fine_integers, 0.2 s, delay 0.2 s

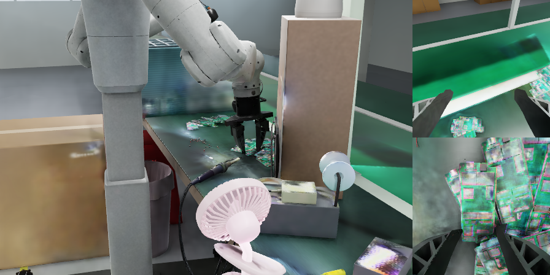R 341 -13 17, 8 -6 -99, 98 21 7, 48. L 361 310 262, 79 -20 -58, -25 -97 -2, 82. Camera -35 -1157 450, 20 93 -31, 98 -21 0
34058,-1328,1739,19150,23613,141,4799,36143,30984,26202,26820,-3590,13838,8220

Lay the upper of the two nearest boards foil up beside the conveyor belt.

33934,-1281,1247,19166,23632,123,4722,36143,30985,26202,26820,-3590,13838,8220
